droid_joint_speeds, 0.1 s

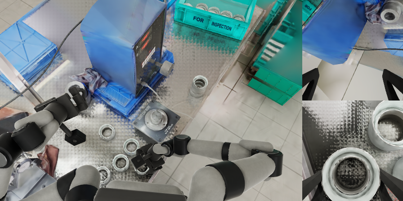R joints -47 47 -90 -120 -5 13 -47, 185 25 22, -36 46 -81, 79 62 0, 68. L joints 41 74 126 -140 31 -35 -91, 281 238 446, 78 -4 -62, -29 86 -42, 89. Camera -38 -20 1115, 44 3 -90, 7 -100 1

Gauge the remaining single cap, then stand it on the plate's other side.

[0.00, 0.00, 0.00, 0.00, 0.00, 0.00, 0.00, 0.08, 0.00, 0.00, 0.00, 0.00, 0.00, 0.00, 0.00, 0.01]
